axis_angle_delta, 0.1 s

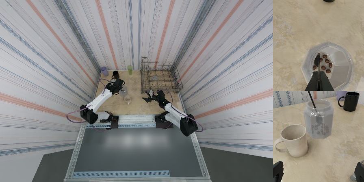R 220 -87 178, 42 86 -28, 90 -44 -1, 80. L 303 209 219, 63 18 -76, 53 -81 25, 3. Camera -167 -2 954, 49 0 -87, -1 -100 -1

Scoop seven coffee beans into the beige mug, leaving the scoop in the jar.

right position: 0.0 0.0 0.0; rotation: -0.36 0.93 0.06 0.1; gripper: 8.0
left position: -0.2 0.1 -0.1; rotation: 0.84 0.52 -0.15 1.0; gripper: 0.0
